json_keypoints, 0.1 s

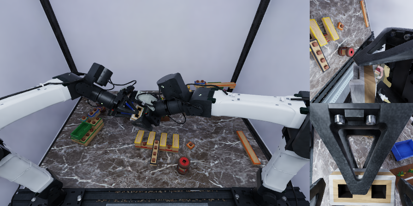R 208 71 276, 26 83 -50, 97 -22 14, 89. L 209 86 279, -13 -85 -50, -24 -47 85, 24. Camera -179 3 660, 76 1 -65, 0 -100 -1
{"right": {"points": [177.5, -27.8, 335.4, 155.9, 83.2, 267.9, 261.1, 59.7, 283.2]}, "left": {"points": [225.0, 188.4, 339.4, 204.1, 75.8, 297.5, 214.7, 96.1, 260.4]}}

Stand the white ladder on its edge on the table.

{"right": {"points": [177.6, -26.4, 336.3, 156.1, 85.5, 269.8, 261.7, 61.2, 284.9]}, "left": {"points": [225.0, 188.4, 339.5, 207.0, 81.3, 287.4, 211.8, 90.6, 270.4]}}
